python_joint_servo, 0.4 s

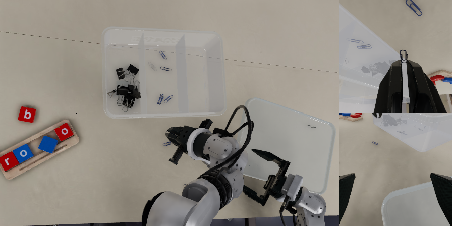R joints -1 -39 -11 -3 28 1 65, 242 -148 56, 51 84 -20, 85 -52 1, 82. L joints -117 16 -115 14 -20 49 -62, 320 45 70, 24 39 -89, -85 53 0, 6. Camera 293 208 700, 11 -25 -96, 0 -97 25
right.servo_j([-0.011, -0.672, -0.194, -0.050, 0.487, 0.024, 1.133])
right.gripper.move(0.082)
left.servo_j([-2.038, 0.282, -2.001, 0.236, -0.352, 0.847, -1.076])
left.gripper.move(0.006)

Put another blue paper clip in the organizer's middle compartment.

left.servo_j([-2.037, 0.398, -1.887, 0.269, -0.466, 0.894, -1.080])
left.gripper.move(0.000)
